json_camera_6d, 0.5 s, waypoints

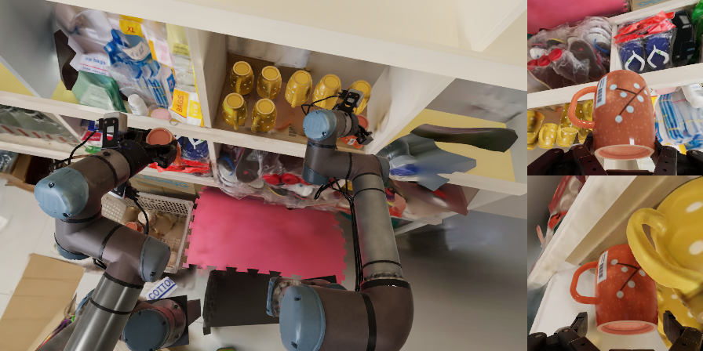R 316 -171 979, 60 -15 79, -54 -80 25, 87. L -257 -94 761, 27 -42 87, -91 -41 8, 64. Camera 920, 7 -35 -94
{"right": {"position": [0.316, -0.171, 0.979], "rotation": [-0.594, 0.575, 0.563, -0.538, -0.804, 0.254], "gripper": 0.087}, "left": {"position": [-0.257, -0.094, 0.761], "rotation": [-0.325, 0.806, 0.495, -0.908, -0.413, 0.076], "gripper": 0.064}}

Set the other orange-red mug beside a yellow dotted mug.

{"right": {"position": [0.316, -0.171, 0.981], "rotation": [-0.593, 0.575, 0.564, -0.538, -0.804, 0.253], "gripper": 0.024}, "left": {"position": [-0.257, -0.094, 0.761], "rotation": [-0.325, 0.806, 0.495, -0.908, -0.412, 0.076], "gripper": 0.024}}
